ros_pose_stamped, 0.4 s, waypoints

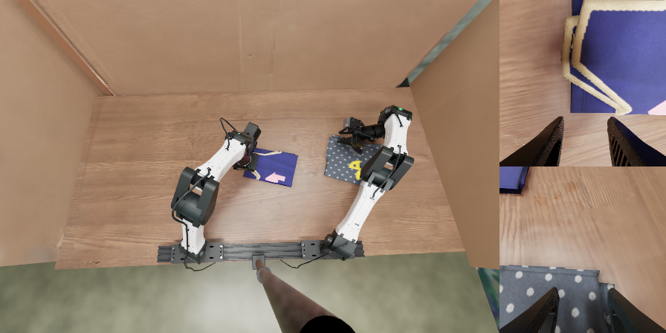R 464 -367 61, 19 68 -71, 97 -23 3, 43. L 331 53 62, -2 -10 -99, -20 -97 10, 39. Camera 29 39 930, 33 0 -94, -2 -100 -1
right_pose: {position: {x: 0.4637, y: -0.3675, z: 0.0606}, orientation: {x: -0.721, y: -0.577, z: -0.311, w: 0.225}}
right_gripper: {position: 0.0426}
left_pose: {position: {x: 0.3307, y: 0.0527, z: 0.0620}, orientation: {x: 0.994, y: -0.101, z: -0.004, w: 0.051}}
left_gripper: {position: 0.0394}

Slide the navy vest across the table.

right_pose: {position: {x: 0.4637, y: -0.3673, z: 0.0608}, orientation: {x: -0.721, y: -0.577, z: -0.311, w: 0.225}}
left_pose: {position: {x: 0.3348, y: 0.0497, z: 0.0547}, orientation: {x: 0.992, y: -0.123, z: -0.005, w: -0.003}}
left_gripper: {position: 0.0402}
